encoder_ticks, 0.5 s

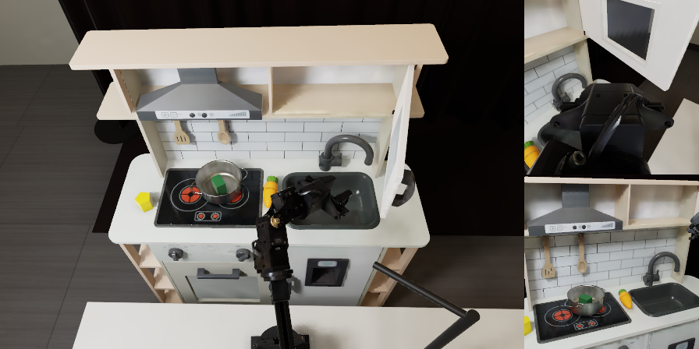R joints 7 -42 17 -59 72 55, 189 -108 283, 58 -75 -32, -79 -61 -1, 29. Camera -199 8 831, 62 2 -79, -1 -100 -4
2123,1573,2239,1382,2866,2679,29

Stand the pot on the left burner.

2261,1686,2243,1401,2960,2806,30
